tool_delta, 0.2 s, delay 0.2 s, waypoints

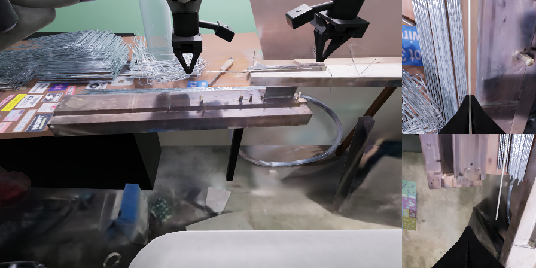R 290 215 464, 0 100 0, -6 0 100, 0. L -32 256 485, 1 100 -1, 6 -1 -100, 2. Base. Camera 369, 0 72 70, 100 0 0

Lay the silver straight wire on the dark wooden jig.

R499500500500500501500 L506570506500499507498 B499500500
